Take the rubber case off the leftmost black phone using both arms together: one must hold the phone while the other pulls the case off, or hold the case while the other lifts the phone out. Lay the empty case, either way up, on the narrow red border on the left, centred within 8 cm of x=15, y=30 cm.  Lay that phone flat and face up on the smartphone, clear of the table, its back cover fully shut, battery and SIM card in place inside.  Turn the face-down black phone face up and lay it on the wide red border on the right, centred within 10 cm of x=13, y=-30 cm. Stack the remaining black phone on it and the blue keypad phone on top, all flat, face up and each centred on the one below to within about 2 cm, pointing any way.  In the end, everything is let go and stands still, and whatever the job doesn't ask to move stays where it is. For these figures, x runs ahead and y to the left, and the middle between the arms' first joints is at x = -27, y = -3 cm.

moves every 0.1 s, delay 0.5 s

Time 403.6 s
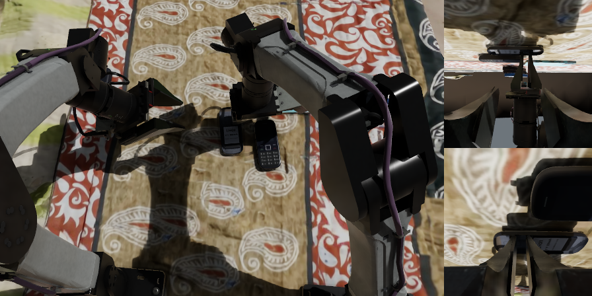C568 R502659327500600501509501400011 L472641320558581505490500600052

R499489502
R499490502
R499493501
R499495501
R499496500
R499496501
R499496501
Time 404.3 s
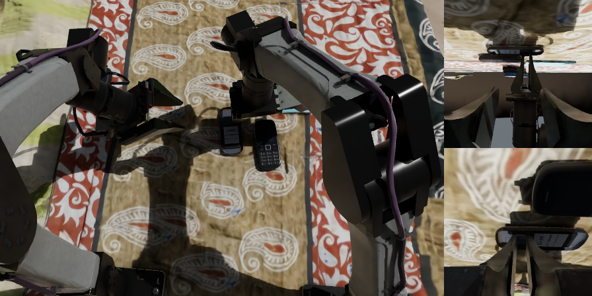C568 R502657327499600503509503400011 L472641320558581505490500600052

R499496501
R499496500
R499496501
R499496500
R499496500
R499496501
R499496499
R498496497
R497496493
R497497489
R495499486499500501500
R493500487
R493500488499501502500
R493500488
R492499489
R491499488499501502500
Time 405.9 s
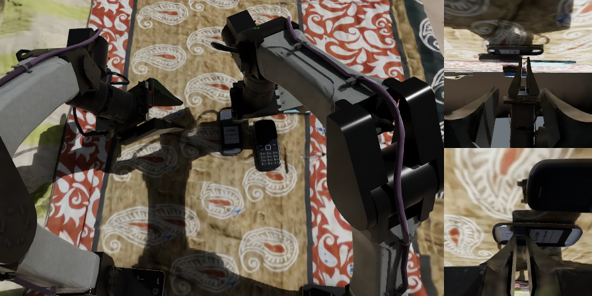C568 R502656325499600503510503401011 L472641320558581505490500600052

R491499488499501503500
R492500488498501503500
R493500490498501503500
R492499491499501503500
R492500490499501503500
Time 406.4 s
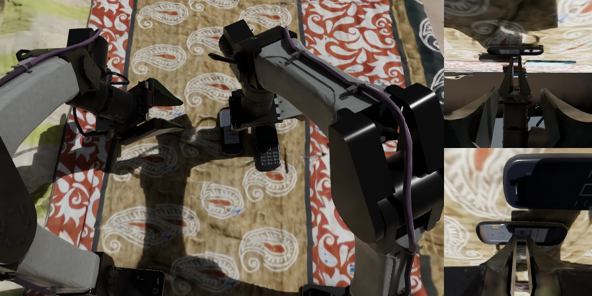C568 R501656321499600502510502401011 L472641320558581505490500600052

R491499490499501503500
R491499491499501503500
R492499492498501503500
R493499493498501503500
R493499495498501503500
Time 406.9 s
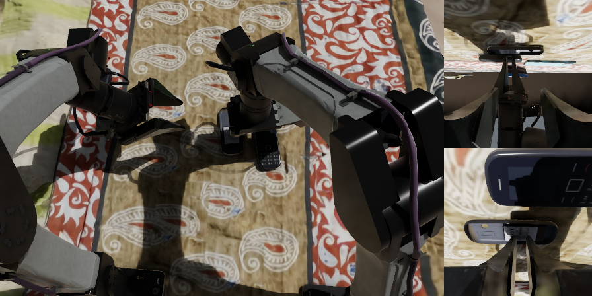C568 R501656317500600501510501401011 L472641320558581505490500600052

R494499495498501503500
R494499495498501503500
R494499495499501503500
R494500495499501503500
R494499495499500503500
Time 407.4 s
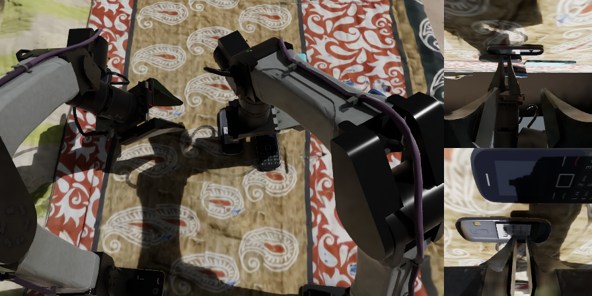C568 R500656315499600501510501401011 L472641320558581505490500600052

R493499497
R493499497
R493499496
R493499496
R493499496
R494499496
R494499496
R494499497
R495500497
R495500498
R496500498
R496500497
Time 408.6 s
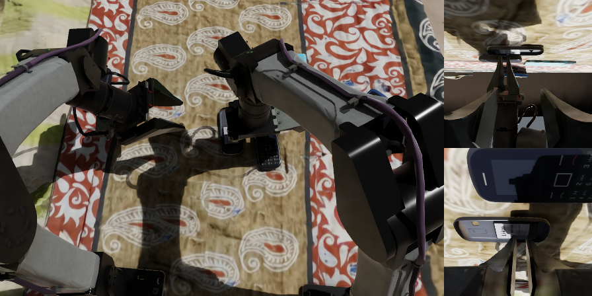C568 R500656315499600501510501401011 L472641320558581505490500600052

R496500497
R496500498
R496500498
R496500498
R496499497
R496500497
R496500498
R497500498
R497500498
R497500498
R498500498
R498500498
R498500499
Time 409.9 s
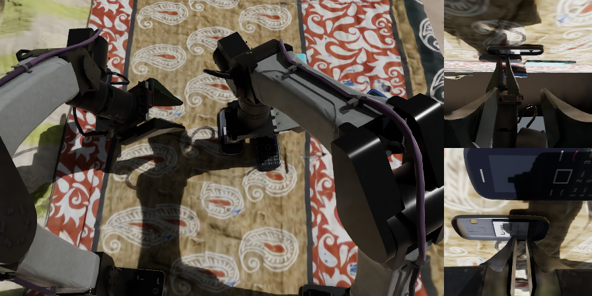C568 R499656315498600501510501401011 L472641320558581505490500600052

R498499499
hold
hold
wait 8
R499501500
R499501499
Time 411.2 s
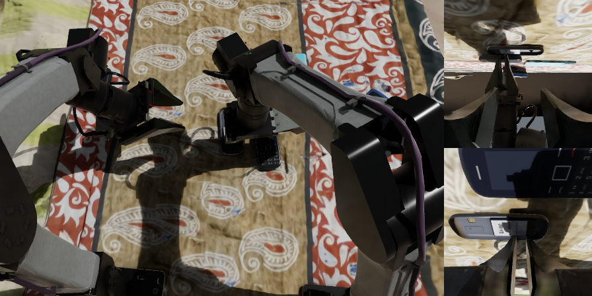C568 R498656314497600500510501400011 L472641320558581505490500600052

R498502499
R498502499
R498503499
R498504499
R498504499
R498504499
R499504499
R500504499
R501504499
R501504500
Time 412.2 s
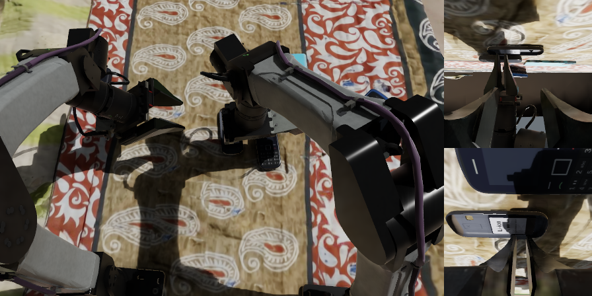C568 R497656314496600501510501401011 L472641320558581505490500600052

R500503500
R500503500
R500503500
R500503500
R500503500
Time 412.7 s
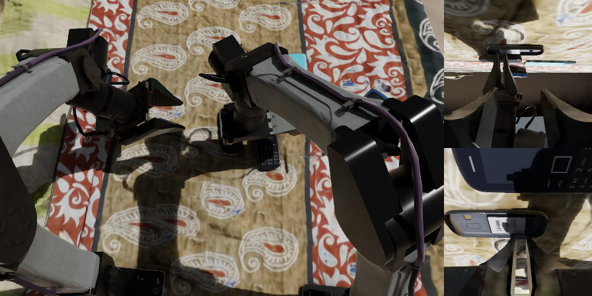C568 R497656314496600501510501401011 L472641320558581505490500600052

R500503500
R500503500
R501503500
R501503500
R501503499
R501503499
R501503499
R501503500
R501503499
R501503499
R501503499
R501502500
R501502499
R501503499
R501503499
R501503499
R501503499
R501503500
R501503500
R501503500
R501503500
R501503499
R501503499
R501503499
R501502500
R501502500
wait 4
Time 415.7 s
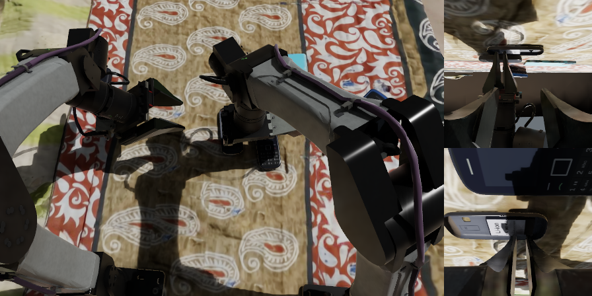C568 R497657313496600501510501400011 L472641320558581505490500600052

hold
hold
hold
hold
hold
hold
hold
hold
hold
hold
R500502500
R500503500
R500503500
R500503500
R500503500
R500502500
R500502500
R500503500
R500502500
R500502500
R500502500
R501502500
R500502500
R500502500
R500502500
hold
hold
hold
hold
R499500500
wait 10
R500499500500500500514
R500499500500500500507
hold
hold
hold
hold
R499496501501500501500
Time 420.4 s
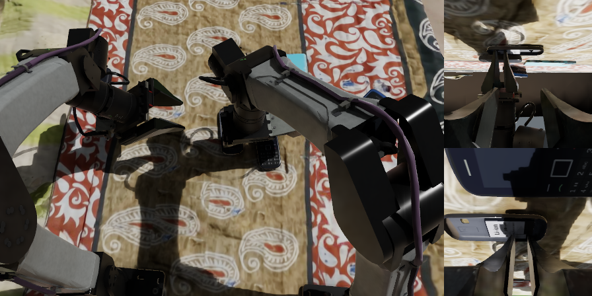C568 R497658313497600500510501401018 L472641320558581505490500600052

R499492502
R498489502503500502500
R498486503504500502500
R498483503504500503500
R497481504505500503500
R497478504506500503500
R497476505506500504500
R497473505507500504500
R497472506507500504500
R497471506507500504500
R497470506508500504500
R499472505507497503500
R502474504507493502500
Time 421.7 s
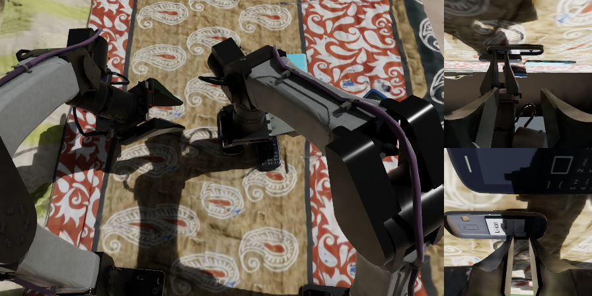C568 R496657313496600501510502401019 L472641320558581505490500600052

R505477503508486500506
R509478503508480498506
R513477503509476497508
R516477505510474496500
R517477505511473495507
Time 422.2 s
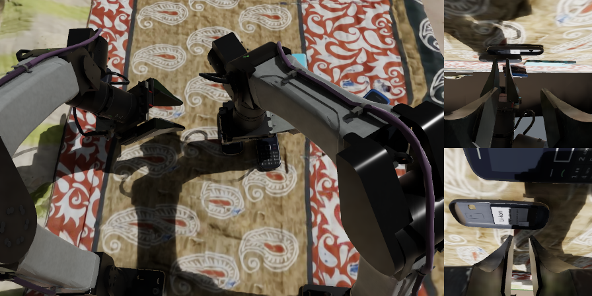C568 R496653314494600504511505401019 L472641320558581505490500600052

R519477506511472494505
R521478506511473494507
R522479507511473494505
R523479507511473494507
R523481506511472493505
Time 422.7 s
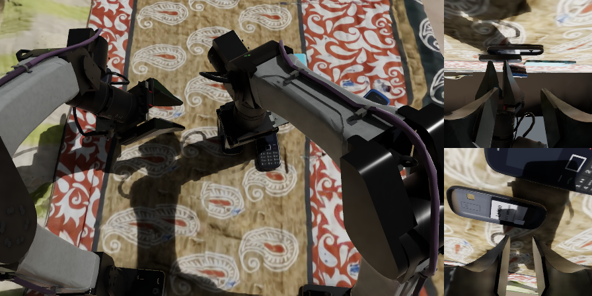C568 R497652313495600506534508406028 L472641320558581505490500600052

R522482506511472493507
R522484506511472493505
R523485506511473493507
R523486506511473493505
R523485507511473493507
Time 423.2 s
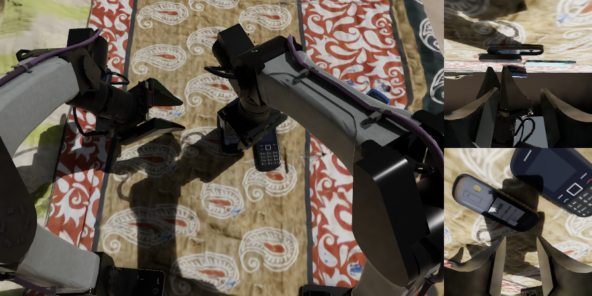C568 R501650313497599511563511423039 L472641320558581505490500600052

R522485507511473493505
R522485508512473493507
R522485508512473493505
R522485509512473493507
R521484510512473494505
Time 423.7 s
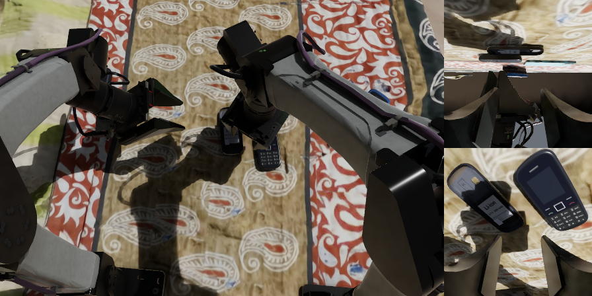C568 R506648312499599516585509448049 L472641320558581505490500600052

R521486510512474494507
R520487509511475494500
R517491509511480495500
R514494509510484496500
R512497509509490497500
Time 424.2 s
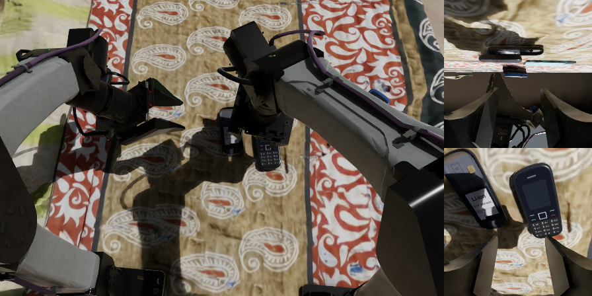C568 R511647311499598521598506479059 L472641320558581505490500600052

R510497510509494499500
R508496510509497500500
R507495510509498500500
R507493510509499500500
R506493510509499500500
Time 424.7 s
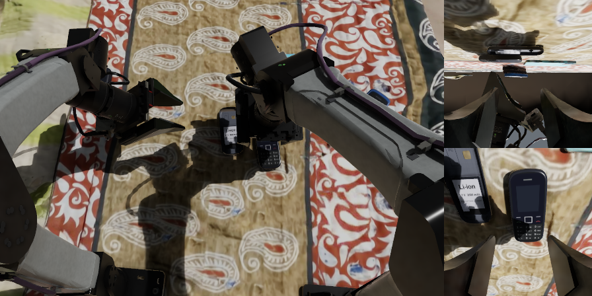C568 R515648310498597524600501504064 L472641320558581505490500600052

R506492510508500500500
R506490510508500500500
R506488511508500500500
R506488510508500500500
R506488509507500500500
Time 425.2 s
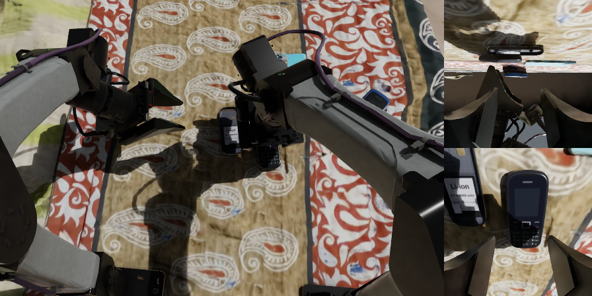C568 R516652310498597525600500508064 L472641320558581505490500600052

R507488509507500500500
R507489509507500500500
R507489509507500500500
R507488509507500500500
R507489509507500500500
R507489509507500500500
R507489509507500500500
R507488509507500500500
R507489509507500500500
R506489508506500500500
R505492507506500500500
R505493506505500499500
R505492506505500499500
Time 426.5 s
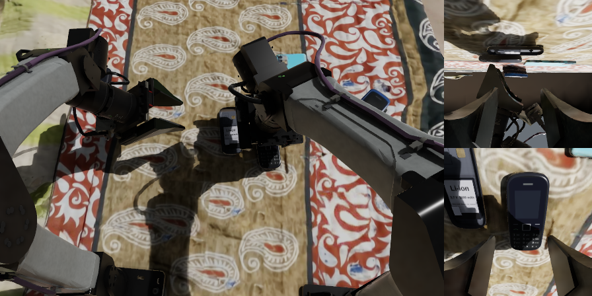C568 R516652310497596526600501509064 L472641320558581505490500600052

R505492506505500500500
R504492506505500500500
R504492506505500500500
R504492506505500500500
R504492506505500500500
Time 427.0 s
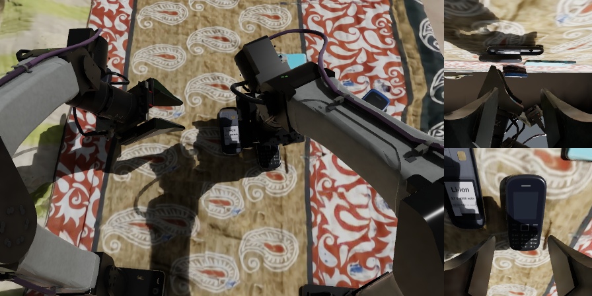C568 R516651311497596528600501509065 L472641320558581505490500600052

R504492506505500500500
R504493505504500500500
R503495504
R502499502
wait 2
R500500501499504500500
R498499501498508500500
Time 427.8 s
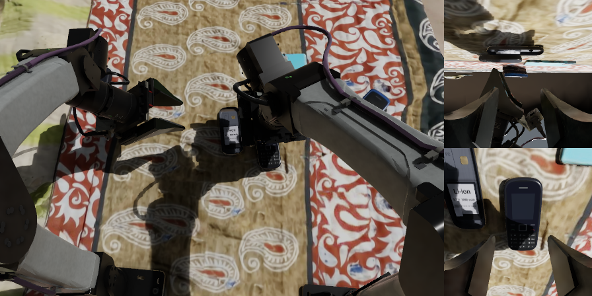C568 R517649312497595531600501509065 L472641320558581505490500600052

R495499502497516501494
R491498502495522502494
R488498503493527503491
R489503500490529502494
R489506495488530502491
R489507493487530501494
R488506492488530501491
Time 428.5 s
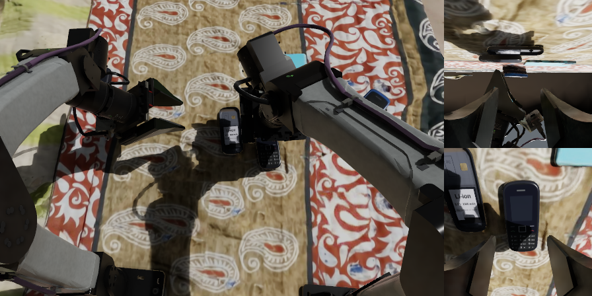C568 R517648313498594533600502502061 L472641320558581505490500600052

R487505492488530501494
R488506491488528501492
R489506491487526501495
R489507490487522500493
R488507489487518500495
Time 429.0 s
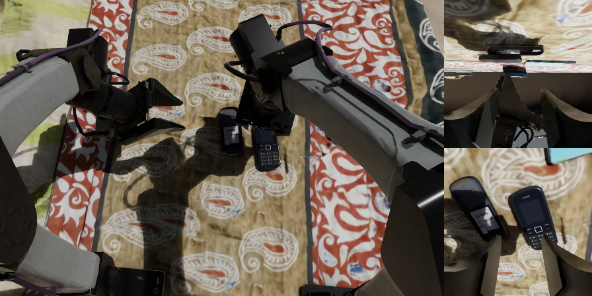C568 R513646317502596529595507469048 L472641320558581505490500600052

R488508487487512500494
R487508486488507500500
R487508485488500499500
R486508485488495499500
R487509485488489499500
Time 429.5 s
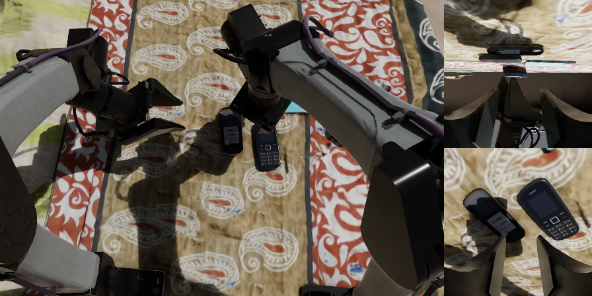C568 R509645319506597522581508442037 L472641320558581505490500600052

R488510485488484499500
R489510484489478498500
R489510484489474497500
R489510484489471497495
R489510484490470497495
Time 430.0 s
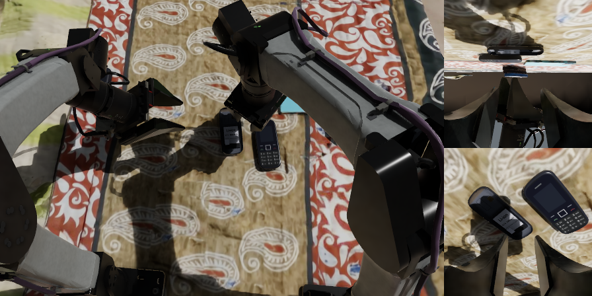C568 R506645319506598517578506438033 L472641320558581505490500600052

R491510484490469497500
R491510484490469497500
R490510486490469497500
R490510486490469497500
R490510485490469497500
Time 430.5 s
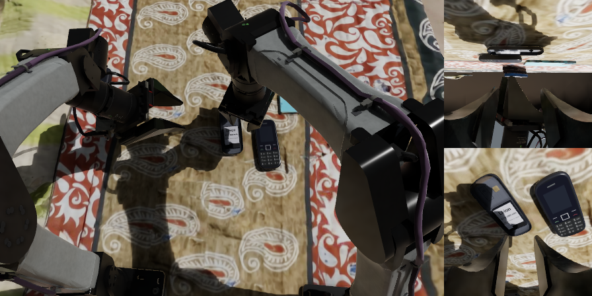C568 R504645319504599516591502460030 L472641320558581505490500600052

R490510484490469497500
R490510485490469497500
R490511485489469497500
R491511485489469497500
R491511485490469497500
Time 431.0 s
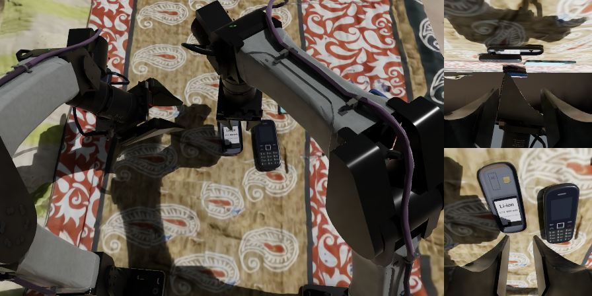C568 R502646318503599516600498494028 L472641320558581505490500600052

R491510484490469496495
R491510485490469497500
R490510486490469497500
R491511485490469496500
R491511485490469496500
